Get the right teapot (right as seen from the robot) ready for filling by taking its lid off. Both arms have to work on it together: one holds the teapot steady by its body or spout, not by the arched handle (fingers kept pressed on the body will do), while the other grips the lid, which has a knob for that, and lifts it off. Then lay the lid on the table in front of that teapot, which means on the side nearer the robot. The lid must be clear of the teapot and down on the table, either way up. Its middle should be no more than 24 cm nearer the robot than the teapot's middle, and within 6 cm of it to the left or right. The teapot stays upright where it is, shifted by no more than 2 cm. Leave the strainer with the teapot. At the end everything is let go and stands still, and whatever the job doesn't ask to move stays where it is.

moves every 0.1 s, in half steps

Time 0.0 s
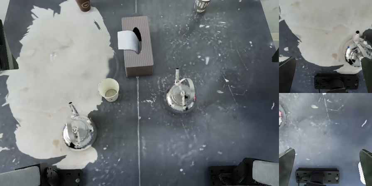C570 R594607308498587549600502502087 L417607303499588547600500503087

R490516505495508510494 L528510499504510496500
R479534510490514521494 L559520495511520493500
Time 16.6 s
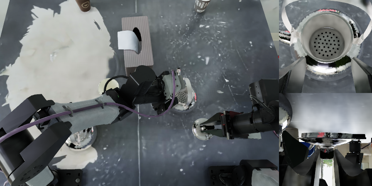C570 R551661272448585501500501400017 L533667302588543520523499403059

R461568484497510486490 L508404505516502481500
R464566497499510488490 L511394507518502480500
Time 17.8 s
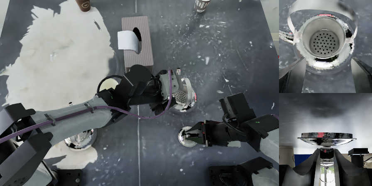C570 R543676269452588500496498400017 L531660300589541521523501403059

R508536505505502494490 L511404507520502478500
R508532505505502494490 L515404509520502478500
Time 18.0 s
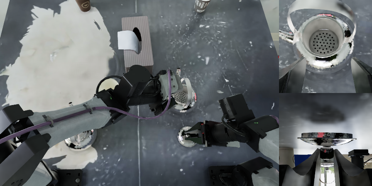C570 R543677270452588501496499400017 L530659300589540522523501403059

R506526505503502494490 L515408511520502478500
R508524503503502494490 L515412509518502478500
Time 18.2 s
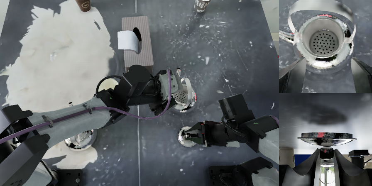C570 R543677270452587501496499400017 L530659300589540522523501403059

R508524503501502492490 L515412511518502478500
R508522501501500492490 L515410509518502478500
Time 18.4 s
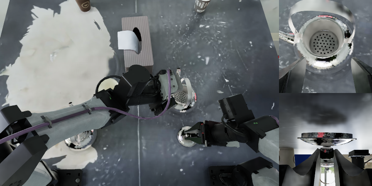C570 R543678270452588501496499400017 L530657300589539522523502403059

R508522501501500492490 L515416511518502480500
R506520501503500494490 L515432509516502481500
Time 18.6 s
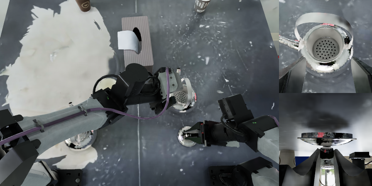C570 R543679270453588501496499400017 L531652301591534523523504403059

R504512500 L513458509511502487500
R502506500 L509478507505502492500
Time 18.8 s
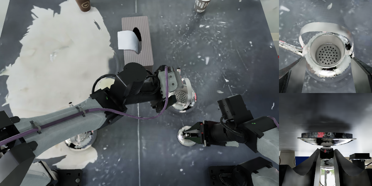C570 R543679271453588502496501400017 L532649301592531524523506403059

R504506498 L508486503
R504506496 L506492503
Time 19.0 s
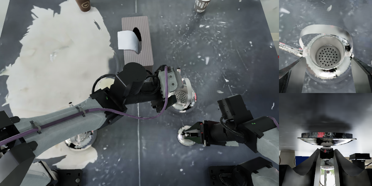C570 R543679271453588503496501400017 L532649301592530524523506403059

R502504496 L504492504
R505504494 L504496504
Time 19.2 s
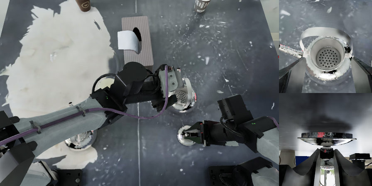C570 R543679271453588503496501400017 L532648301593529523522507403059

R503504494 L502500502
R504504496
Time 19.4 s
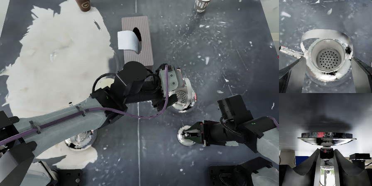C570 R543679271453588503496501400017 L533647301593529523522507403059

R502504496 L498506502
R503504494 L498506502
R502504496 L498506500
R504504496 L498506500
R504504496 L498504502
R502504496 L498504502
R502504496 L498504500
R502504496 L500504500
R502504496 L500504498
R502504496 L500504500
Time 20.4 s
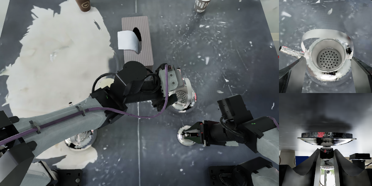C570 R543679271453588503496501400017 L533647302593529524523507403059

R502502498500500500522 L500504500
R502502502500500500522 L500504500
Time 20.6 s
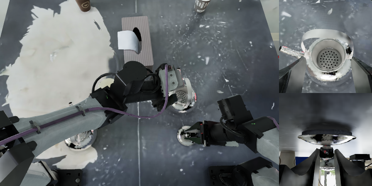C570 R544681270454589502496501400028 L533647302593529524523507403059

R504478502502500500525 L500504500
R499444512505498507508 L500504500
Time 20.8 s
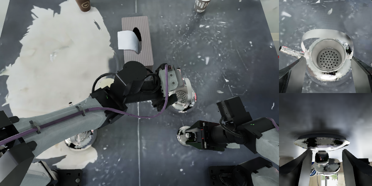C570 R545682269457590501496499400042 L533647302593529524523507403059

R503416514505498509509 L500504500
R502398520509498511505 L500504500
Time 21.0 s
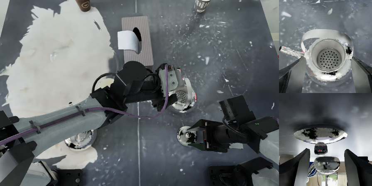C570 R546677269457590501495499400047 L533647302593529524523507403059

R505396516509496511505 L500504500
R506404505505494510500 L500506500
